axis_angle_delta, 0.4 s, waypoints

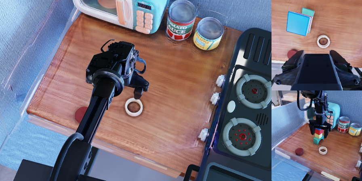R 317 44 110, 0 0 -100, 12 -99 0, 55. Camera 87 -78 781, 33 13 -94, 38 -92 0

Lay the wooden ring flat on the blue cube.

position: 0.0 -2.2 -8.1; rotation: -0.01 -0.04 1.00 7.1; gripper: 5.6
